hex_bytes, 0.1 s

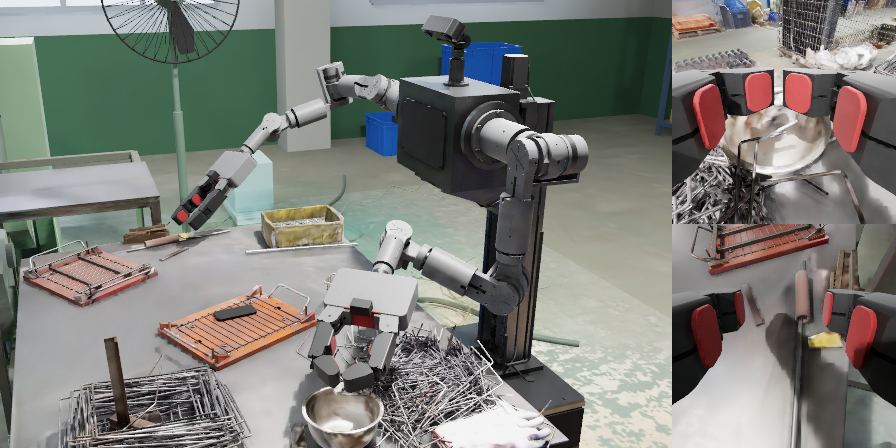R -480 784 2178, -59 60 -54, -57 15 80, 106. L 0 738 1155, -32 34 -88, -93 5 36, 2. Camera 859, 0 34 94, 100 0 0

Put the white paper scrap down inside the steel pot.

80080080080080080000080C7FD7FE8017D67FDFFF
